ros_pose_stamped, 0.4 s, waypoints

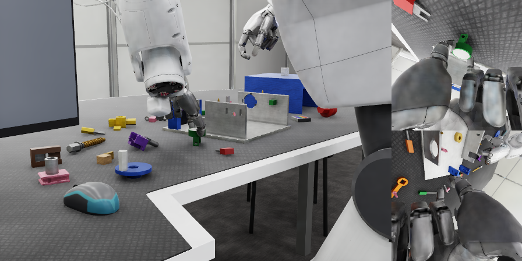R 442 -213 190, -22 51 -83, -88 27 39, 21, tips -50 -82 194, -47 -109 194, -28 -79 94, -8 -80 88, 11 -86 81. L 337 141 32, -14 -32 -94, 91 -40 0, 37, tips -51 76 191, -51 126 193, -26 85 90, -5 87 85, 13 92 75. Camera -397 926 251, 67 -72 -20, -73 -68 0
right_pose: {position: {x: 0.4425, y: -0.2130, z: 0.1898}, orientation: {x: -0.535, y: 0.794, z: 0.284, w: 0.053}}
right_gripper: {position: 0.0206}
right_thumb: {thumb_x: -0.0498, thumb_y: -0.0817, thumb_z: 0.1944}
right_index: {index_x: -0.0471, index_y: -0.1087, index_z: 0.1939}
right_middle: {middle_x: -0.0281, middle_y: -0.0787, middle_z: 0.0943}
right_ring: {ring_x: -0.0075, ring_y: -0.0803, ring_z: 0.0883}
right_little: {little_x: 0.0113, little_y: -0.0863, little_z: 0.0809}
left_pose: {position: {x: 0.3368, y: 0.1411, z: 0.0319}, orientation: {x: 0.825, y: 0.537, z: -0.149, w: 0.098}}
left_gripper: {position: 0.0372}
left_thumb: {thumb_x: -0.0509, thumb_y: 0.0763, thumb_z: 0.1914}
left_index: {index_x: -0.0511, index_y: 0.1258, index_z: 0.1929}
left_middle: {middle_x: -0.0265, middle_y: 0.0846, middle_z: 0.0903}
left_ring: {ring_x: -0.0050, ring_y: 0.0871, ring_z: 0.0847}
left_little: {little_x: 0.0127, little_y: 0.0923, little_z: 0.0751}

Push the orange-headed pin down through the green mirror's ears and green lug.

right_pose: {position: {x: 0.4233, y: -0.2166, z: 0.1081}, orientation: {x: -0.361, y: 0.900, z: 0.204, w: 0.133}}
right_gripper: {position: 0.0230}
right_middle: {middle_x: -0.0281, middle_y: -0.0787, middle_z: 0.0944}
left_pose: {position: {x: 0.3369, y: 0.1410, z: 0.0320}, orientation: {x: 0.825, y: 0.537, z: -0.150, w: 0.098}}
left_gripper: {position: 0.0241}
left_thumb: {thumb_x: -0.0511, thumb_y: 0.0758, thumb_z: 0.1916}
left_index: {index_x: -0.0511, index_y: 0.1257, index_z: 0.1929}
